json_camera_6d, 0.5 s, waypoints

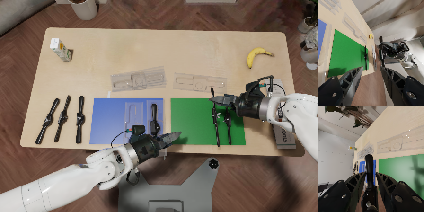R 197 -13 711, -76 -16 63, 60 22 77, 24. L 54 100 687, 84 -32 43, 39 -18 -90, 42. Camera 854, -1 -29 -96
{"right": {"position": [0.197, -0.013, 0.711], "rotation": [0.268, -0.961, 0.070, 0.597, 0.223, 0.771], "gripper": 0.024}, "left": {"position": [0.054, 0.100, 0.687], "rotation": [-0.370, -0.929, 0.022, 0.395, -0.178, -0.901], "gripper": 0.042}}

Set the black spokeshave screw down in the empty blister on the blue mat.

{"right": {"position": [0.147, -0.010, 0.713], "rotation": [0.322, -0.932, 0.165, 0.330, 0.274, 0.904], "gripper": 0.000}, "left": {"position": [0.064, 0.094, 0.685], "rotation": [-0.358, -0.911, 0.203, 0.112, -0.258, -0.960], "gripper": 0.042}}
